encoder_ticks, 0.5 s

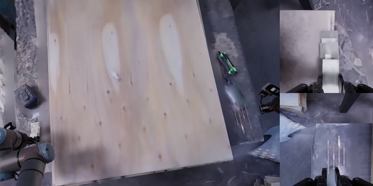R joints 50 -79 102 -112 -90 -39, 501 -570 164, 0 0 -100, 0 100 0, 18. L joints 97 -69 111 -131 -90 8, 519 534 34, 0 0 -100, 0 100 0, 32. Camera 392 17 1141, 26 -4 -96, -14 -99 0
2621,1149,3208,772,1020,1609,18,3154,1258,3313,552,1028,2144,32

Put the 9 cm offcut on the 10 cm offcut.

2621,1149,3208,772,1020,1609,18,3154,1267,3317,540,1027,2144,0
